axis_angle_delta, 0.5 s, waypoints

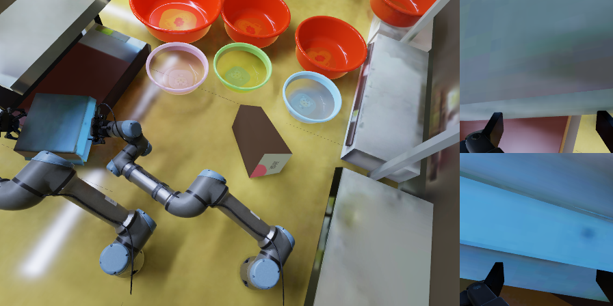R 572 592 164, 13 84 -52, 93 8 37, 88. L 553 859 159, 35 -54 -77, -92 -5 -38, 88. Camera 9 -20 1369, 41 -7 -91, 9 -99 12

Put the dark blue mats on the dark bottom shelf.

right position: -0.5 0.6 -0.2; rotation: 0.67 -0.33 0.66 0.5
left position: 0.2 -0.2 -0.6; rotation: -0.91 -0.40 0.14 0.4
